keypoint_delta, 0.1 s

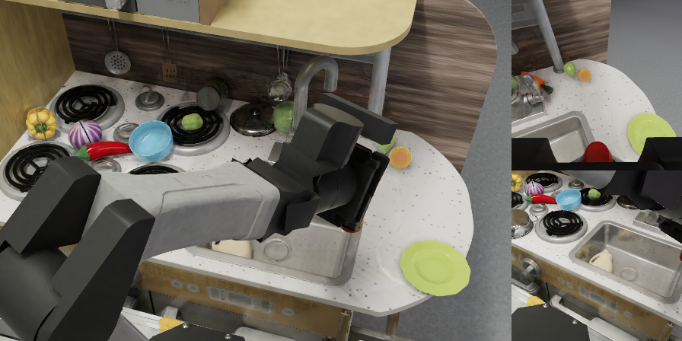R 129 638 574, 52 53 66, 79 0 -62, 28. Camera 829, 0 71 71, 100 0 0

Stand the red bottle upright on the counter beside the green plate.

R501507502519504481475504515
